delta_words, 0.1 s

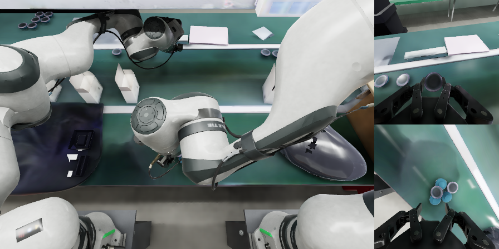R -29 605 202, 11 98 14, 61 -18 77, 71. L -82 618 767, 7 75 66, 99 4 -15, 53. Camera 704, 0 89 46, 100 0 0

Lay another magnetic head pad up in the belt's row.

R left 17 down 6 away 17 tipaway 9 tipright 8 close 1 L left 24 down 35 away 38 tipnear 6 ccw 5 tipright 1 close 40
